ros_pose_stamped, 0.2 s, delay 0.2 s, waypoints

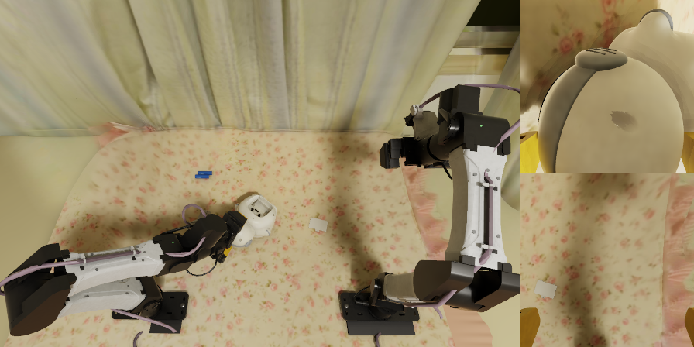R 279 -349 297, 47 2 -88, 3 -100 -1, 94. L 186 84 61, 55 -49 -68, 51 -45 73, 87. Camera -169 -1 877, 57 1 -82, 1 -100 -1
right_pose: {position: {x: 0.2791, y: -0.3491, z: 0.2974}, orientation: {x: -0.970, y: -0.016, z: -0.242, w: 0.007}}
right_gripper: {position: 0.0940}
left_pose: {position: {x: 0.1855, y: 0.0839, z: 0.0608}, orientation: {x: 0.836, y: 0.376, z: 0.164, w: 0.365}}
left_gripper: {position: 0.0870}

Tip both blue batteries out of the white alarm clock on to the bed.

right_pose: {position: {x: 0.2792, y: -0.3491, z: 0.2975}, orientation: {x: -0.970, y: -0.016, z: -0.242, w: 0.007}}
left_pose: {position: {x: 0.1886, y: 0.0851, z: 0.0507}, orientation: {x: 0.831, y: 0.383, z: 0.169, w: 0.366}}
left_gripper: {position: 0.0466}
